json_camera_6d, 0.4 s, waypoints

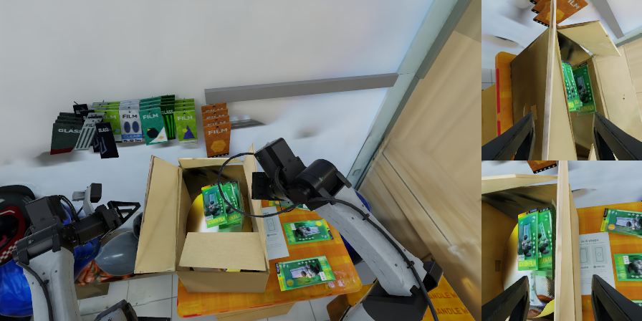R 62 70 655, -24 10 97, 97 6 24, 54. L -305 137 664, 58 -25 78, 64 -46 -62, 53. Camera 873, 1 -68 -74
{"right": {"position": [0.062, 0.070, 0.655], "rotation": [0.032, -0.994, 0.109, 0.969, 0.057, 0.238], "gripper": 0.054}, "left": {"position": [-0.305, 0.137, 0.664], "rotation": [-0.510, -0.853, 0.107, 0.637, -0.459, -0.619], "gripper": 0.053}}

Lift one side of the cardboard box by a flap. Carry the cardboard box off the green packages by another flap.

{"right": {"position": [0.068, 0.061, 0.642], "rotation": [0.040, -0.997, 0.065, 0.973, 0.053, 0.225], "gripper": 0.054}, "left": {"position": [-0.305, 0.130, 0.654], "rotation": [-0.511, -0.855, 0.086, 0.635, -0.443, -0.633], "gripper": 0.054}}
